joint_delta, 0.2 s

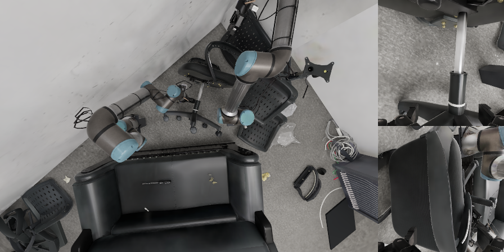R joints 81 -50 48 -39 -75 -90, 558 -340 598, -68 37 -63, -65 9 75, 87. L joints -138 -103 -126 -33 71 -210, 164 -51 383, -16 -33 -93, -31 -88 36, 87. Camera 87 3 1529, -11 -4 -99, -8 -100 5

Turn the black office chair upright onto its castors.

R510534456537490474500 L490462516521485502500
